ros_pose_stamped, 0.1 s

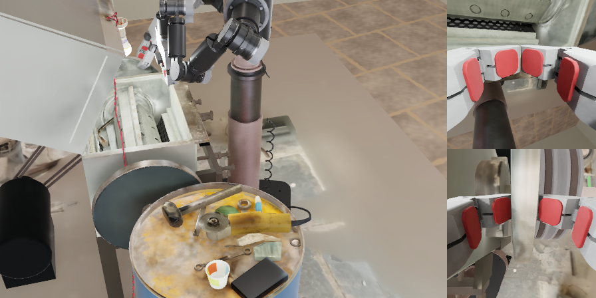R 526 -233 63, 49 18 -85, 34 -94 -1, 15. L 327 58 164, 6 -34 -94, 36 -87 34, 0. Base. Head 24 60. Camera -89 2080 1378, 7 -79 -61, -100 -9 0
right_pose: {position: {x: 0.5255, y: -0.2331, z: 0.0629}, orientation: {x: -0.948, y: -0.165, z: -0.267, w: 0.049}}
right_gripper: {position: 0.0154}
left_pose: {position: {x: 0.3270, y: 0.0576, z: 0.1642}, orientation: {x: 0.967, y: 0.186, z: -0.005, w: 0.175}}
left_gripper: {position: 0.0000}
base: {forward: 0.0000, left: 0.0000, turn_left: 0.000}
head: {pan: 0.418, tilt: 1.047}

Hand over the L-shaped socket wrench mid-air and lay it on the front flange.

right_pose: {position: {x: 0.5208, y: -0.2357, z: 0.0596}, orientation: {x: -0.949, y: -0.163, z: -0.265, w: 0.049}}
right_gripper: {position: 0.0146}
left_pose: {position: {x: 0.3270, y: 0.0575, z: 0.1642}, orientation: {x: 0.967, y: 0.186, z: -0.005, w: 0.175}}
head: {pan: 0.416, tilt: 1.047}
